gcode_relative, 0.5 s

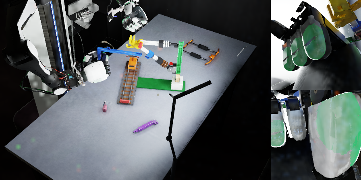R 224 -13 161, -38 81 45, -90 -43 2, 12, tips 34 90 71, 35 53 75, 22 75 8, 38 73 -4, 53 71 -16. L 356 58 364, 52 -56 64, 74 -8 -67, 12, tips 28 -92 77, 26 -53 78, 19 -74 16, 36 -73 4, 52 -73 -7. Camera 999 -866 1044, -40 59 -70, 83 56 0

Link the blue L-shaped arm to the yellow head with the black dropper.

T1 G91 G1 X7.6 Y4.8 Z0.1 A-0.9 B-0.4 C0.6 S0.0
T2 G91 G1 X0.6 Y-0.3 Z0.0 A-0.2 B0.1 C-0.1 S1.6
